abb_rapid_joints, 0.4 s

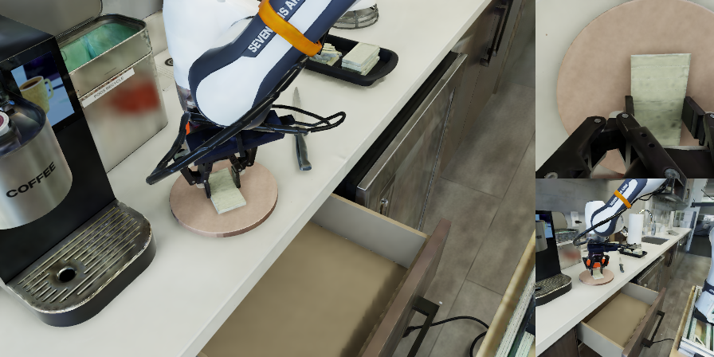R joints 30 18 -11 -121 4 141 44, 550 188 226, 0 0 -100, 48 88 0, 49. Camera 108 590 790, 47 -56 -68, -79 -61 -5
MoveAbsJ [29.8,18.5,-11.2,-121.0,4.0,140.8,44.0], vmax, fine, tool0;
g_MoveTo 48.6;

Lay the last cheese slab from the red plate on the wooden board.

MoveAbsJ [29.6,18.5,-11.2,-120.7,4.1,140.4,43.8], vmax, fine, tool0;
g_MoveTo 14.4;
